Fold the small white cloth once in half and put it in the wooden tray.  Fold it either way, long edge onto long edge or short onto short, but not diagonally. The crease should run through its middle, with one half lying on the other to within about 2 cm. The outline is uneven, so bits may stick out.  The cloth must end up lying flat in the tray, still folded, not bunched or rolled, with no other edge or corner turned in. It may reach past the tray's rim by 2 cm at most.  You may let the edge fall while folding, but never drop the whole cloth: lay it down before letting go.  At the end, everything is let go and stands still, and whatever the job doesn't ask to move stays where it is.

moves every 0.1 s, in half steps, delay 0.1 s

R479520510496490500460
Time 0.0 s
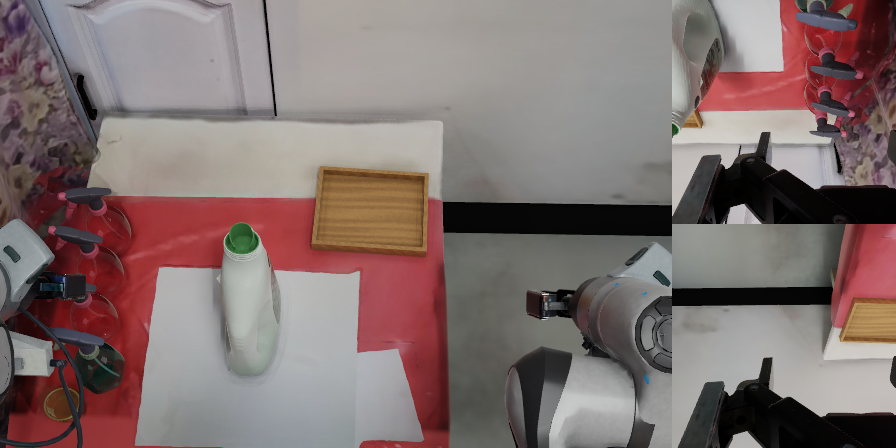C559 R575757372503586551400502502088e557720221 L397761379503588548400502503087e405718229

R458540518492480497460
R441554526488472497460
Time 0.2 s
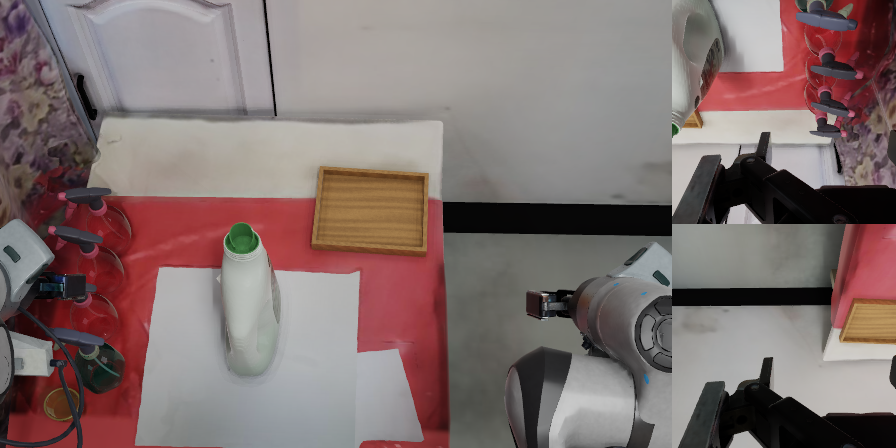C559 R575758372503586551400503501080e558720221 L397761379503588548400502503087e405718229

R428564535488466497460
R424566539486464497471
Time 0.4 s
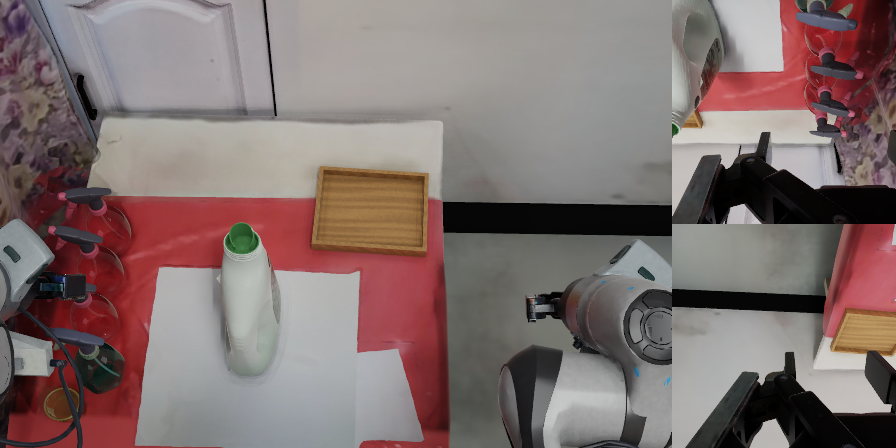C559 R571762373501588548400504494052e560718223 L397761379503588548400502503087e405718229

R428564537488464497482
R428564537488464499500
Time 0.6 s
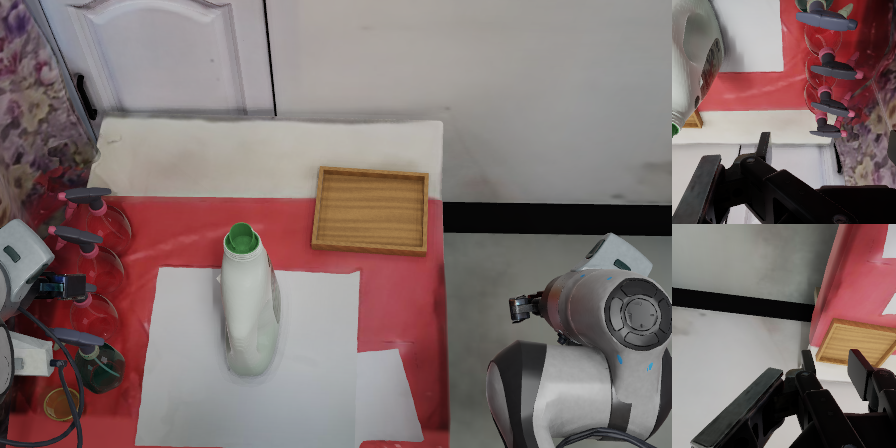C559 R566767375498589545401505486031e563715226 L397761379503588548400502503087e405718229

R428566535488464499500
R433560531488466501500
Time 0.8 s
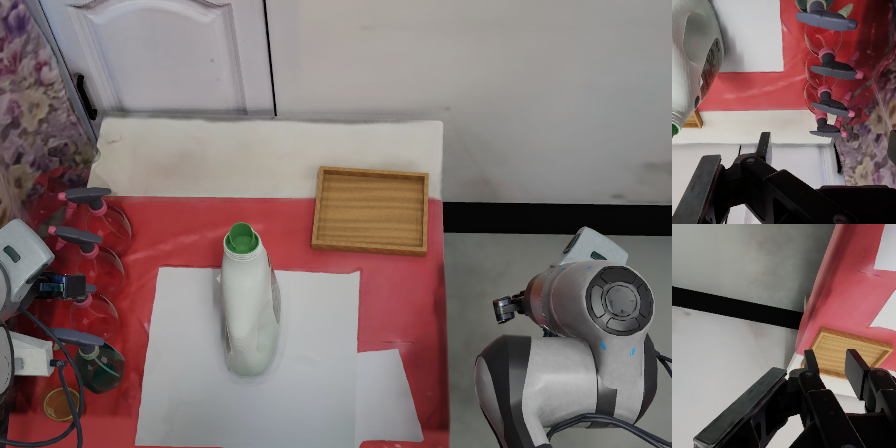C559 R561772377496591542403506477028e566711231 L397761379503588548400502503087e405718229

R433562531486464501500
R433564531486462501500
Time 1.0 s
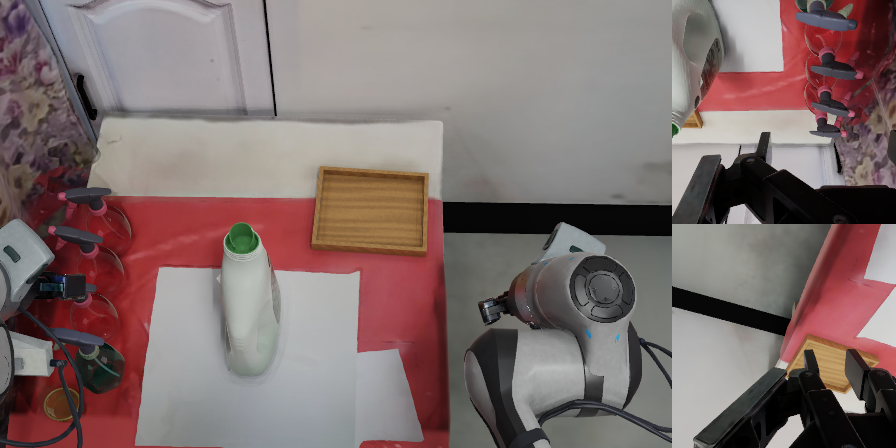C559 R557777379494592538405506469028e568708235 L397761379503588548400502503087e405718229

R438556532488466501500
R436556534486466499500
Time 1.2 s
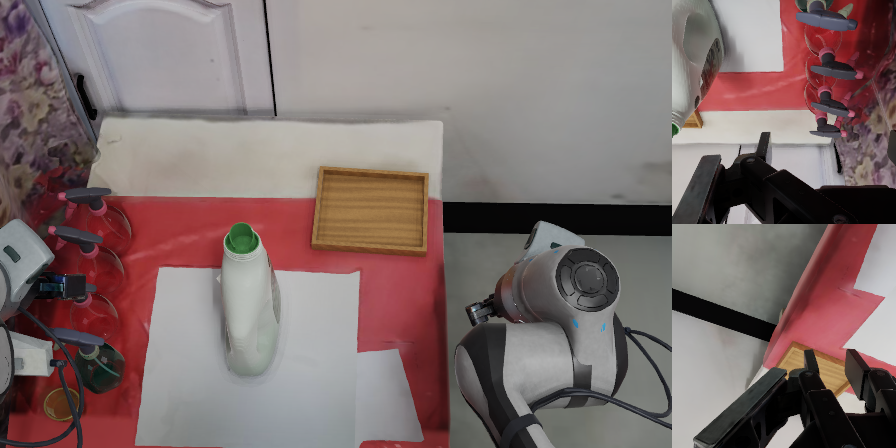C559 R553782380491594534408506460028e570704241 L397761379503588548400502503087e405718229

R436558536486464499500
R442550534488466499500
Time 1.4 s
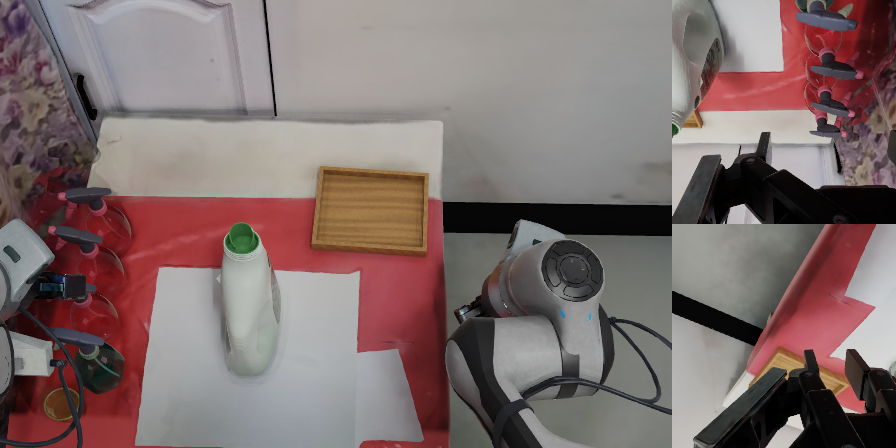C559 R549787382489595530412505453028e571701246 L397761379503588548400502503087e405718229

R440554536486466499500
R440560536484464498500
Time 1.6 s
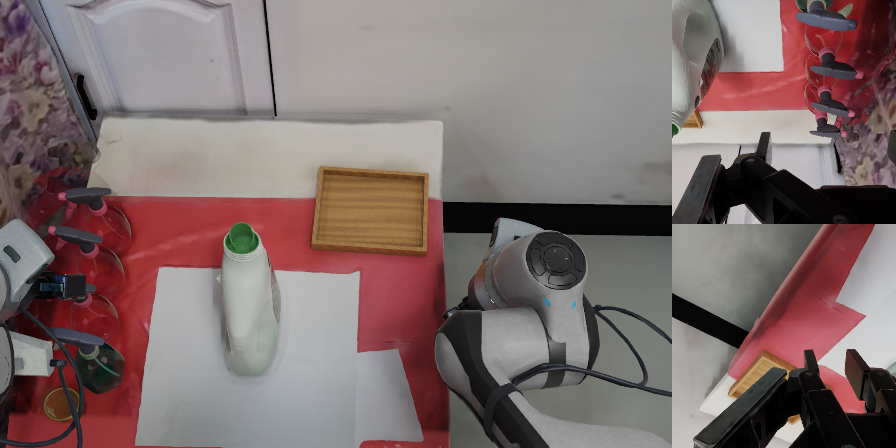C559 R545792383488596526417505445028e571699253 L397761379503588548400502503087e405718229

R446550535486468499500
R444556537486466499500
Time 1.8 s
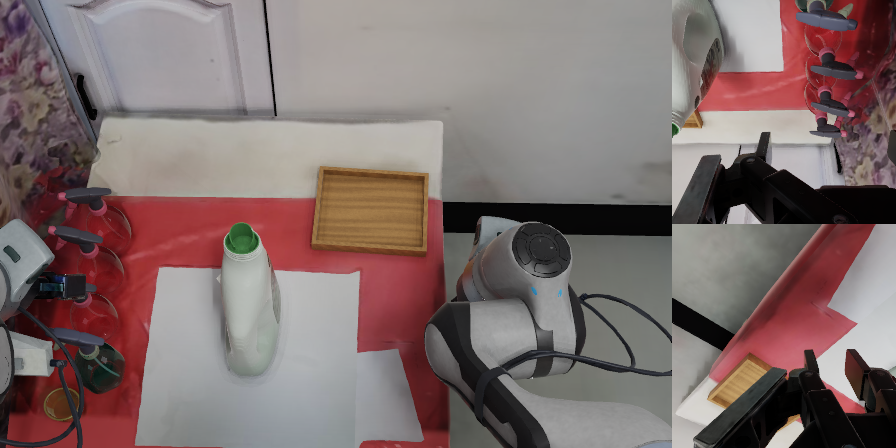C559 R541796385487597521422503438028e571696260 L397761379503588548400502503087e405718229

R444562537486464499500
R450552533488468499500
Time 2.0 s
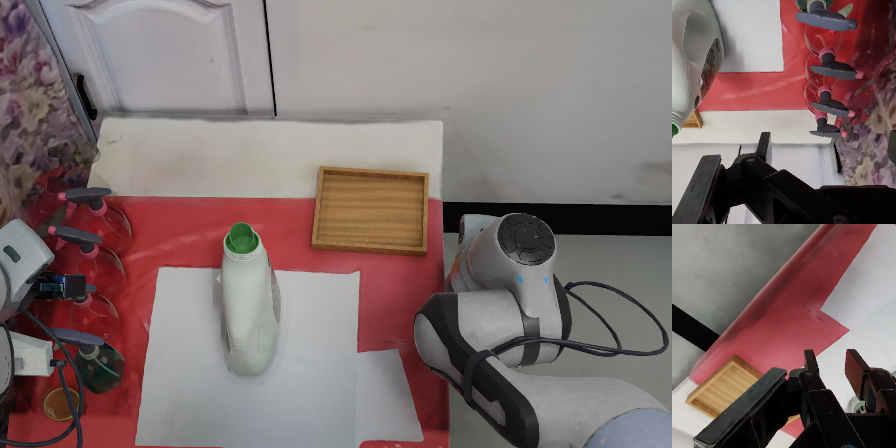C559 R538801386487598517427502431028e570694267 L397761379503588548400502503087e405718229

R448560533486466499500
R446564533486464499500
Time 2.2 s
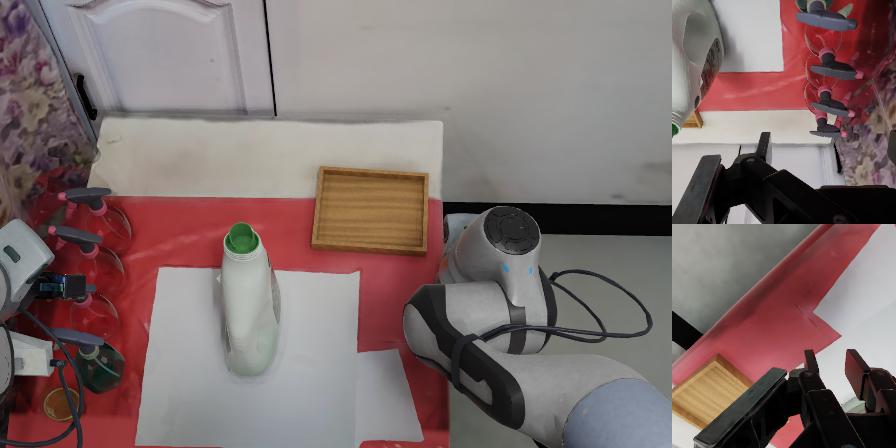C559 R534806387486598512433500425028e568693274 L397761379503588548400502503087e405718229

R455552530488468499500
R453560529486466499500
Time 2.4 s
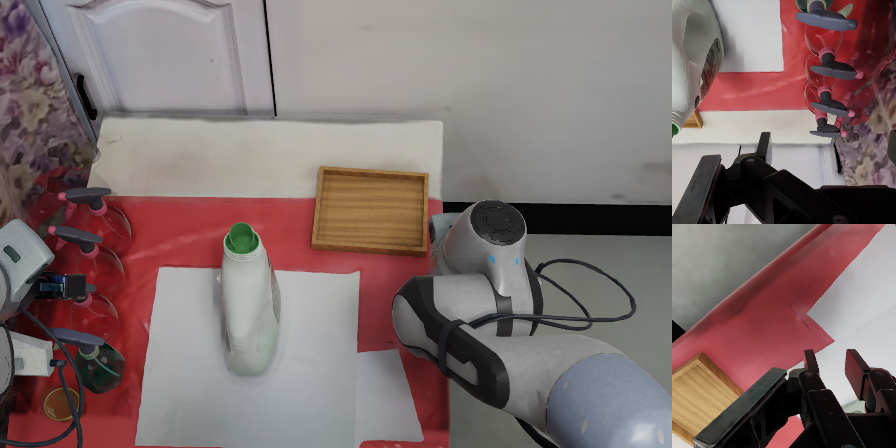C559 R531810388486599507440498420028e566693280 L397761379503588548400502503087e405718229

R451566531486464497500
R459552526488470499500
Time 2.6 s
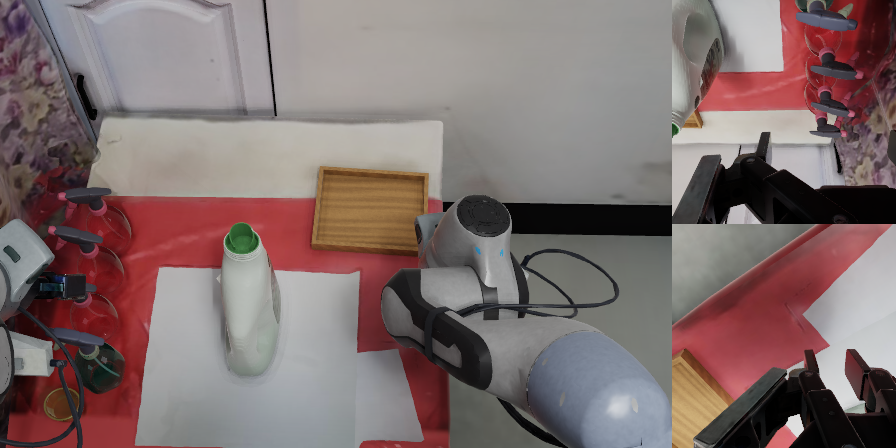C559 R528815390487599503447496415028e563692287 L397761379503588548400502503087e405718229

R457560526486466497500
R455566526482462496500
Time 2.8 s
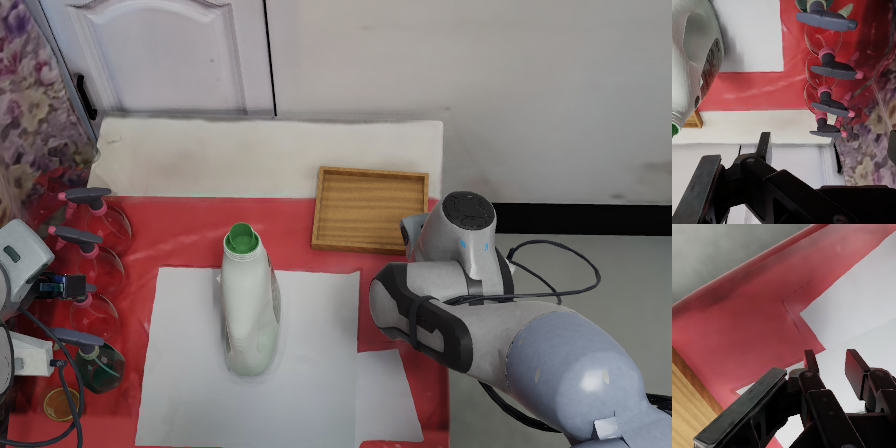C559 R526820391488599499454494411028e559693293 L397761379503588548400502503087e405718229

R464552520486470499500
R460560520484468498500
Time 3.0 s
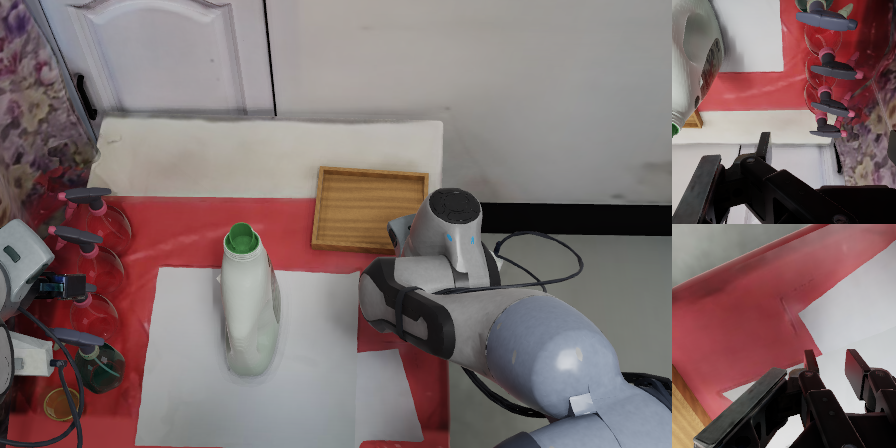C559 R523824392489599495463491408028e555694299 L397761379503588548400502503087e405718229

R458568520482462498500
R462552514486470499500
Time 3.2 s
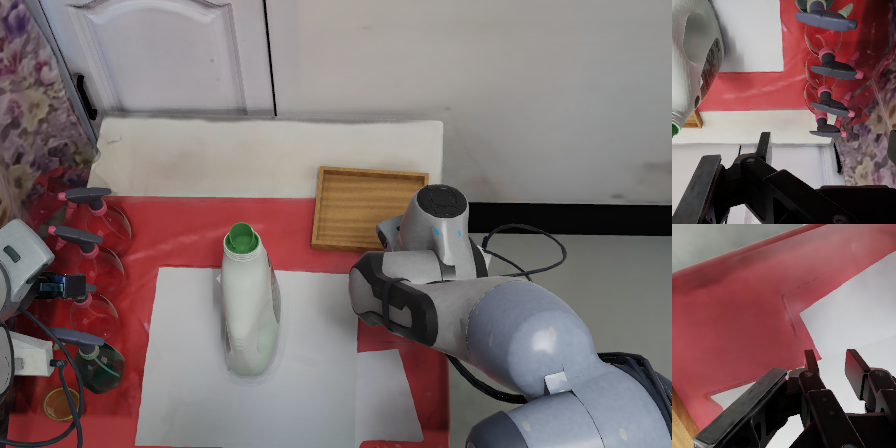C559 R522829393491599491470489405028e551696305 L397761379503588548400502503087e405718229

R462554516486470499500
R464554514486470499500
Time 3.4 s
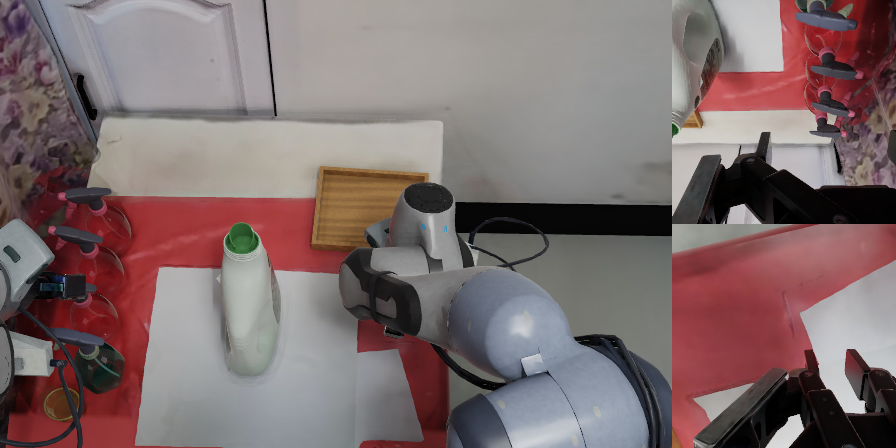C559 R520834394493599487478486404028e547698310 L397761379503588548400502503087e405718229

R465550511486470499500
R471536509488478501500
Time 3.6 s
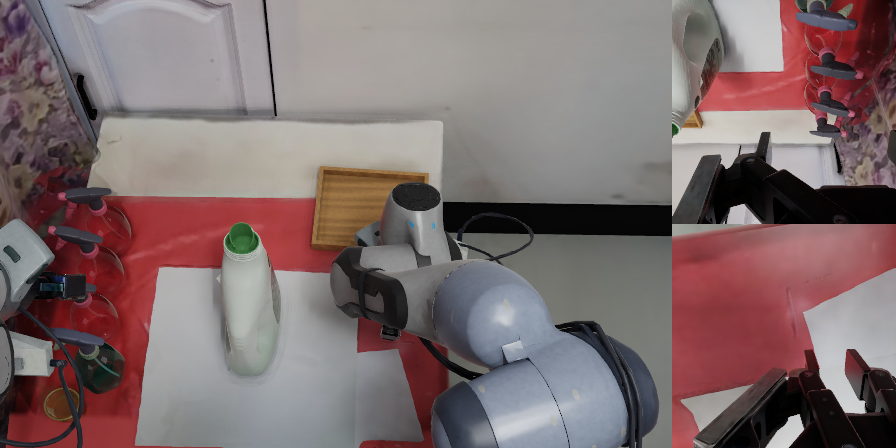C559 R518838394496599484485483403028e544700314 L397761379503588548400502503087e405718229

R473530509490482501500
R477524508490484501500
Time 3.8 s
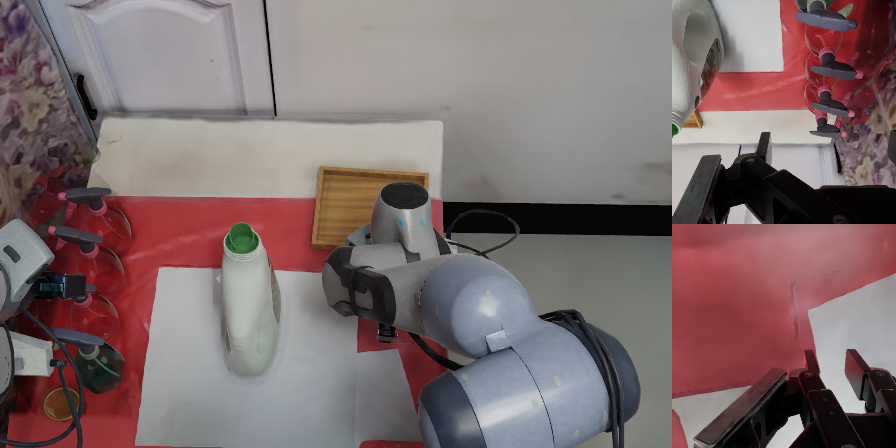C559 R517841394498598481490481402028e542702317 L397761379503588548400502503087e405718229

R479520506492484501500
R481518506492486501500
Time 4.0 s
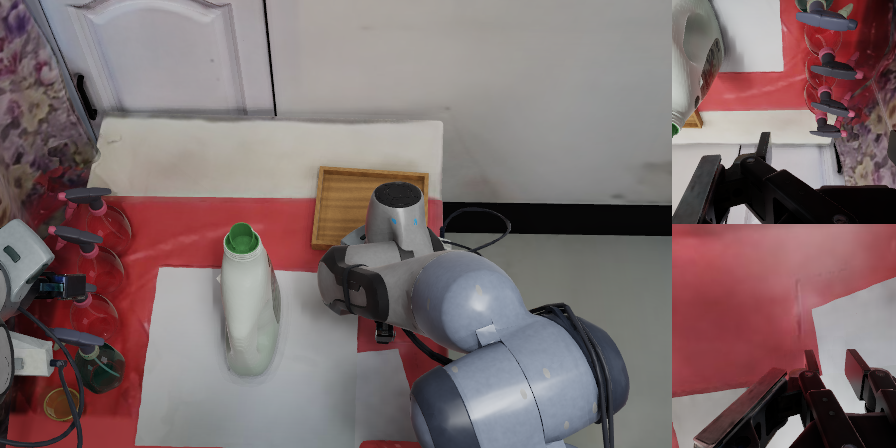C559 R516844395499598479494479402028e540703319 L397761379503588548400502503087e405718229

R483518504492488501500
R483516504492488501500
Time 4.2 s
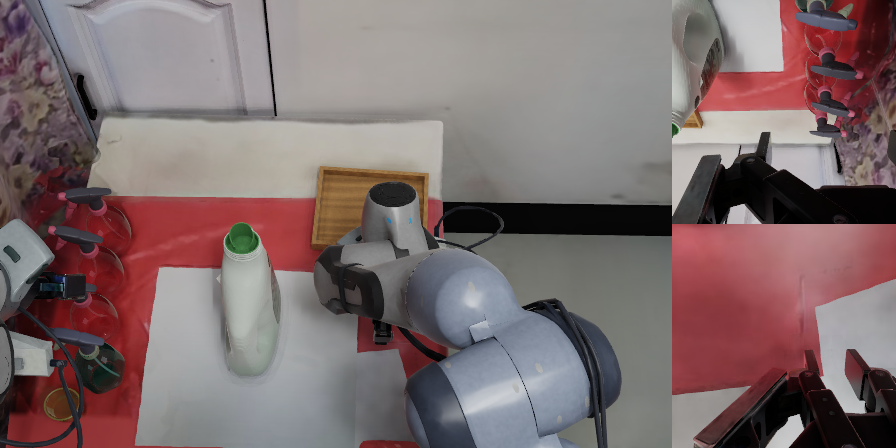C559 R515845395500598478497478403028e539705321 L397761379503588548400502503087e405718229

R485516505492488501500
R485516505494488501500
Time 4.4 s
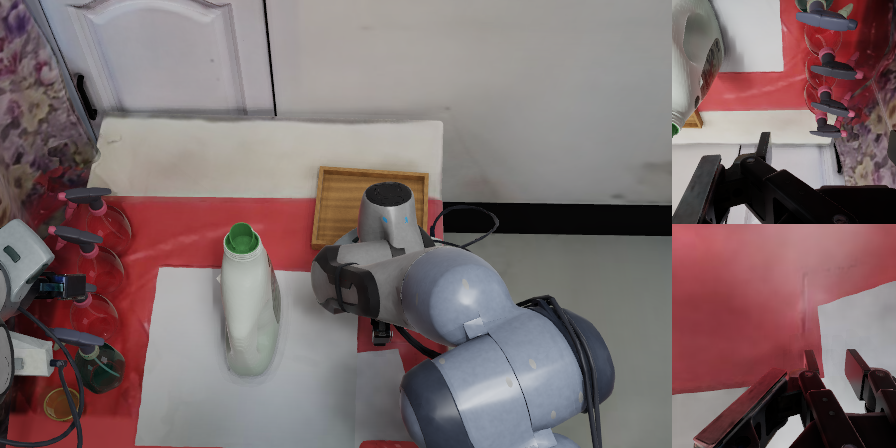C559 R515847395501597477500477403028e538706322 L397761379503588548400502503087e405718229

R487510505494492501500
R491504505496494502500
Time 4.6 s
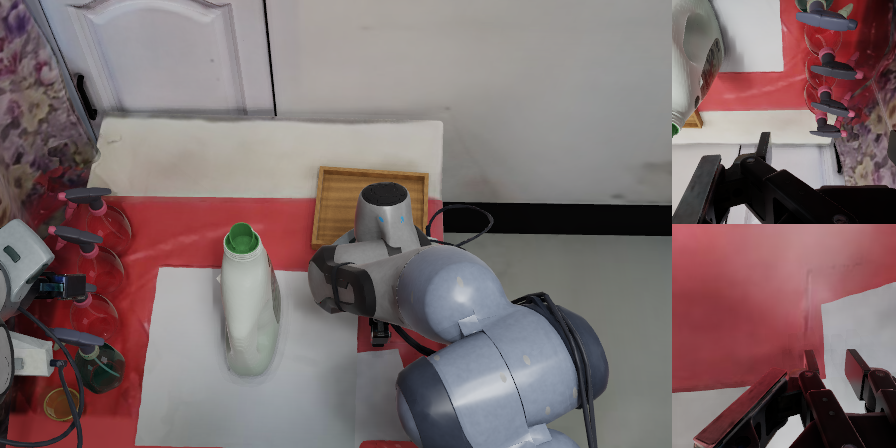C559 R514848395502597476502476403028e537707324 L397761379503588548400502503087e405718229

R494498503
R494494503
